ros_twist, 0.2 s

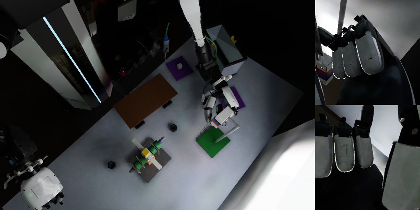R 326 -344 129, 0 10 -99, -100 4 1, 45, tips 39 102 69, 40 33 75, 23 74 8, 39 72 -5, 53 72 -17. L 509 238 128, 19 -97 17, 98 20 6, 1, tips 32 -86 67, 31 -57 69, 19 -74 9, 32 -73 -5, 47 -73 -20. Camera 541 -50 857, -27 23 -93, 65 76 0

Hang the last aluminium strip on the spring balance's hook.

right_twist: {linear: {x: 0.000, y: 0.000, z: 0.000}, angular: {x: 0.00, y: 0.00, z: 0.00}}
right_gripper: {position: 0.050}
right_thumb: {thumb_x: 0.000, thumb_y: 0.000, thumb_z: 0.000}
right_index: {index_x: 0.000, index_y: 0.000, index_z: 0.000}
right_middle: {middle_x: 0.000, middle_y: 0.000, middle_z: 0.000}
right_ring: {ring_x: 0.000, ring_y: 0.000, ring_z: 0.000}
right_little: {little_x: 0.000, little_y: 0.000, little_z: 0.000}
left_twist: {linear: {x: 0.002, y: 0.000, z: -0.007}, angular: {x: 0.00, y: 0.00, z: 0.00}}
left_gripper: {position: 0.000}
left_thumb: {thumb_x: 0.000, thumb_y: 0.000, thumb_z: 0.000}
left_index: {index_x: 0.000, index_y: 0.000, index_z: 0.000}
left_middle: {middle_x: 0.000, middle_y: 0.000, middle_z: 0.000}
left_ring: {ring_x: 0.000, ring_y: 0.000, ring_z: 0.000}
left_little: {little_x: 0.000, little_y: 0.000, little_z: 0.000}
